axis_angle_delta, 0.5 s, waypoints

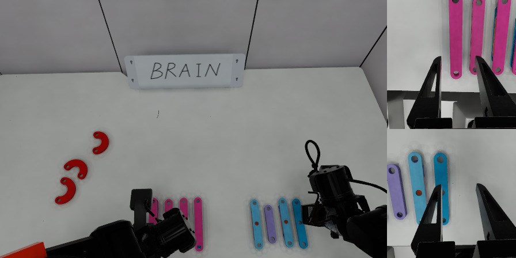R 237 -294 82, 42 0 -91, 1 -100 0, 36. L 194 102 99, 47 1 -89, 1 -100 -1, 36. Camera 40 -4 847, 48 0 -87, -2 -100 -1

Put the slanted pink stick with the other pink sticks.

done
